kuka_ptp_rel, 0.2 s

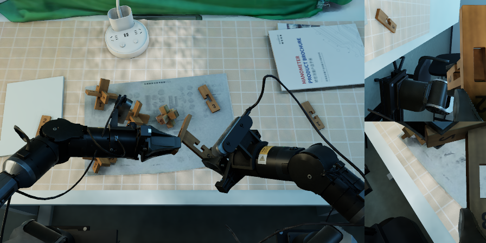R joints 39 60 -43 33 41 -33, 169 -59 210, 25 66 -71, 83 -52 -19, 25. L joints -26 70 -37 -86 56 25, 187 24 233, 9 -94 -33, 3 -33 94, 24. Camera -21 -4 855, 38 1 -92, 2 -100 0

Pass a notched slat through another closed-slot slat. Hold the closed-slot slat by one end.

R: PTP_REL {A1 -2.43, A2 1.82, A3 -2.33, A4 1.35, A5 3.52, A6 -4.77}
R: GRIP(0.0)
L: GRIP(0.0)
